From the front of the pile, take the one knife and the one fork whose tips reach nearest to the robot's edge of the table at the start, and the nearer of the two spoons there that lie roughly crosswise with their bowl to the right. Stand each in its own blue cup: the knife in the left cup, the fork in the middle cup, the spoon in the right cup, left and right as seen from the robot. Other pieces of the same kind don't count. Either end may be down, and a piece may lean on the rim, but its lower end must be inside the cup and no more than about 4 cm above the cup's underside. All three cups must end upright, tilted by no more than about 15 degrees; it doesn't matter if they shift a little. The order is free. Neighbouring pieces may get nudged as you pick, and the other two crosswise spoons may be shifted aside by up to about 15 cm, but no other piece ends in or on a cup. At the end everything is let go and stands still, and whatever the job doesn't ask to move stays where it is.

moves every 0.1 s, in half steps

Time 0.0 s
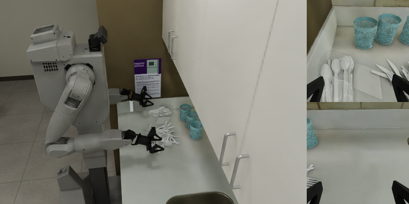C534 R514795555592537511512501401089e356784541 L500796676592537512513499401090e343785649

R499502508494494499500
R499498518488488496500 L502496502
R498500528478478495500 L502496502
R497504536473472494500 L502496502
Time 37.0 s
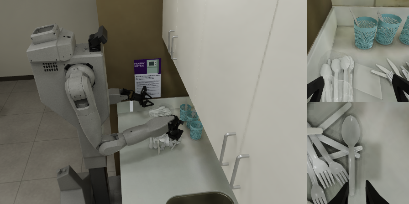C534 R538825595516595526586499450022e427791553 L500796676592537512513499401090e343785649

R481556520
R492536515
R499516504e493500523
R500504500e493500519
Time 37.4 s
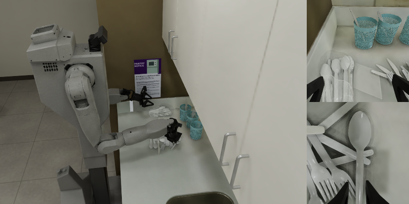C534 R537830597515595526587500451022e424791557 L500796676592537512513499401090e343785649

R497500506
R494500511
R495500505
R495502503
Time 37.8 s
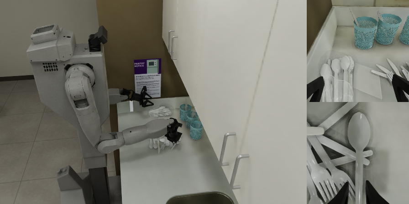C534 R537830597515595527587500451022e424791558 L500796676592537512513499401090e343785649

R497502504
hold
hold
hold
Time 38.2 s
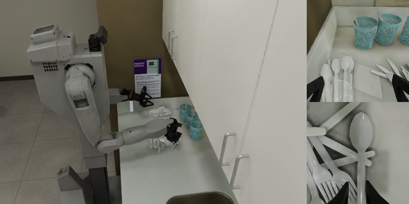C534 R537831598515595527587500451022e424791559 L500796676592537512513499401090e343785649

hold
R504504503
R507508505
R507510505
R509510505502498500500
R511508506
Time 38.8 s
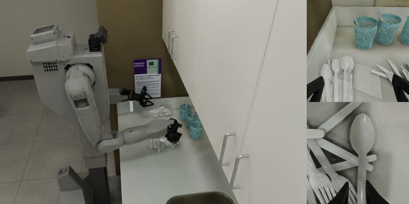C534 R537833599515595527588500452022e425791560 L500796676592537512513499401090e343785649

R511508506e507496519
R507510505e503496519
R503512506
R499514504
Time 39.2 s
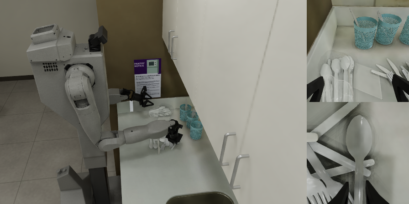C534 R539835599515595527588500452022e425790562 L500796676592537512513499401090e343785649

R500514500
R500508500500500502485
R500504500500500502485
R500502498500500500495
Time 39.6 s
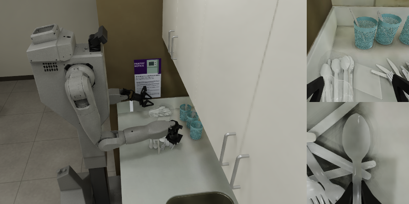C534 R539837600514595527588500452011e425790562 L500796676592537512513499401090e343785649

hold
hold
hold
R500500500500500500504
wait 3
R500488500
R500478500
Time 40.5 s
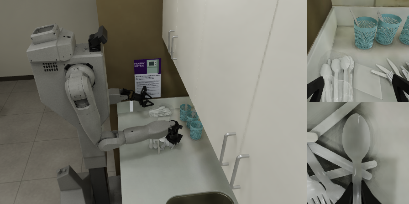C534 R538836600513595527588501452011e425790562 L500796676592537512513499401090e343785649

R496454497
R499430496
R475412492501492492500
R451406489500486486500
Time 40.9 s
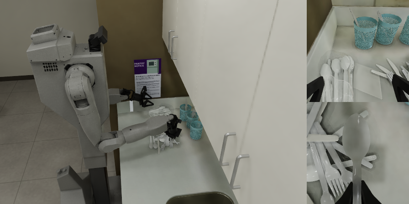C534 R535821600515594529589499455011e423791558 L500796676592537512513499401090e343785649

R411424486498478486500
R383450486498470488500
R365484481497466494500e395514441
R360504478494464497500e394506433
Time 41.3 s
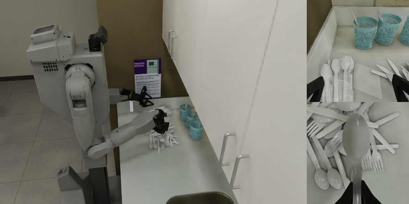C534 R513811598516594531597492475011e408794547 L500796676592537512513499401090e343785649

R361532481495462503500
R363552481495462509500
R390572479494470513500
R410584481496476514500e459486416
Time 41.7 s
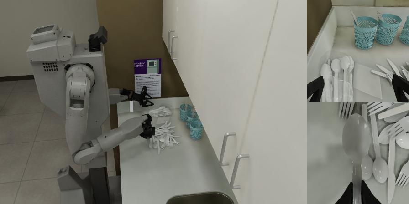C534 R489822596502595532600498500011e392793535 L500796676592537512513499401090e343785649

R445580488497486510500e482488427
R472576482495492505500e494490445
R493558481
R495536493
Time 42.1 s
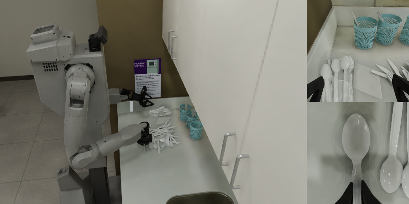C534 R484835594498595530600501504011e390791526 L500796676592537512513499401090e343785649

R496516501500500500514
R497506504500500500512e503498490
R497500504500500500507e506498489
hold
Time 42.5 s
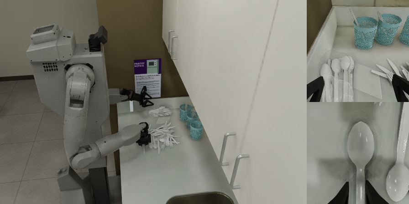C534 R482836595497595531600501505021e390791525 L500796676592537512513499401090e343785649

R505500495
R505498497
hold
hold
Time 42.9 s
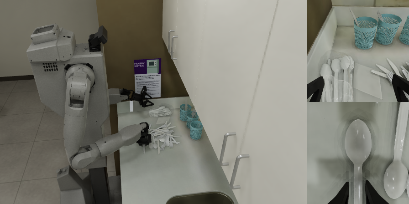C534 R483836595498595531600501505021e390791525 L500796676592537512513499401090e343785649

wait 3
R500488500
R502476502
R508450513501500496500
R519426525501502490500e540498477
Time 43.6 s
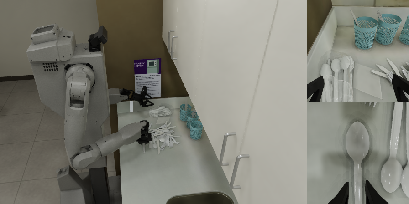C534 R483830596498595530600501504021e393791525 L500796676592537512513499401090e343785649

R536416562502502486500e564504501
R553420582500502486500
R559464601497502495500
R545510611493502509500
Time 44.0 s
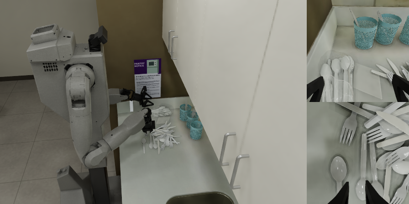C534 R492820612503596528600496503021e407793530 L500796676592537512513499401090e343785649

R528548575484502510500
R519558539483500506500
R507550511487500504500
R504538503494500503500e488504529
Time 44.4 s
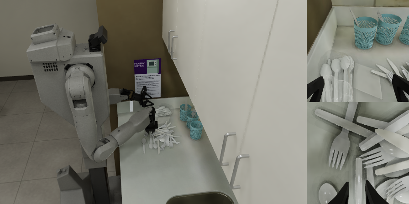C534 R495830619499598518600501502021e414793540 L500796676592537512513499401090e343785649

R500518502e483504524
R495504509
R490502511
R495500505
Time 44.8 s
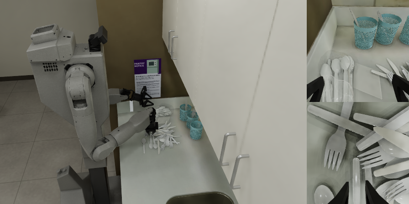C534 R495831619499598518600500502021e413793542 L500796676592537512513499401090e343785649

R495500503
R495500503
R495500503
hold
hold
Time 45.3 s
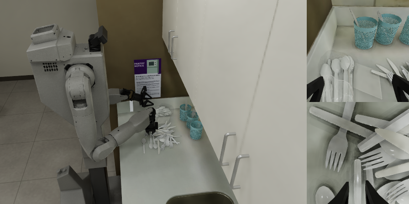C534 R495831620499598518600501502021e413793542 L500796676592537512513499401090e343785649

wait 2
R500506500
R500512502
R500510502
R500512502500498500500
R500514500e486502516
